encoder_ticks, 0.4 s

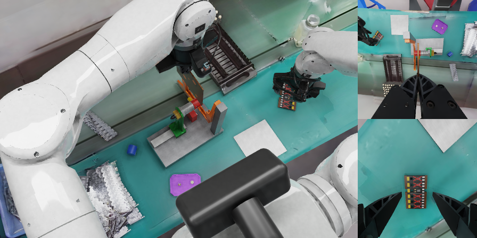R joints -6 -11 -40 -90 -30 -25 39, 295 -458 43, 0 0 -100, 66 75 0, 69. L joints -9 -91 5 -74 -8 -11 -82, 395 -132 309, 3 -8 -100, -8 99 -8, 3. Camera 37 84 1071, 31 -17 -93, -48 -88 0
1980,1928,1595,1027,1709,1763,2488,69,1944,1011,2109,1205,1960,1921,1117,3

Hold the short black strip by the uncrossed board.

1980,1928,1595,1027,1709,1763,2488,68,1844,1144,2179,1087,1895,1869,1050,0
